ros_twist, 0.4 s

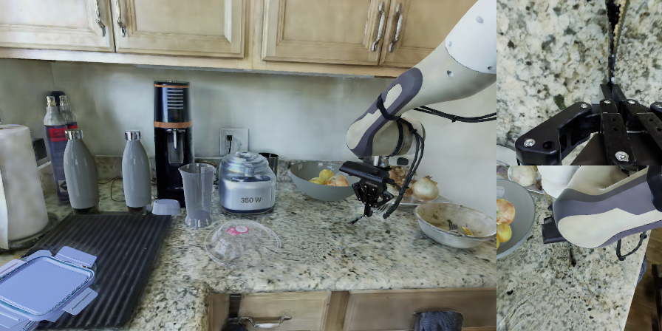R 636 -6 57, 0 -5 -100, 98 21 -1, 7. Camera 91 653 451, 87 -37 -32, -38 -92 4

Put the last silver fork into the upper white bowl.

twist: {linear: {x: -0.059, y: -0.083, z: 0.051}, angular: {x: 0.04, y: 0.00, z: 0.00}}
gripper: {position: 0.000}
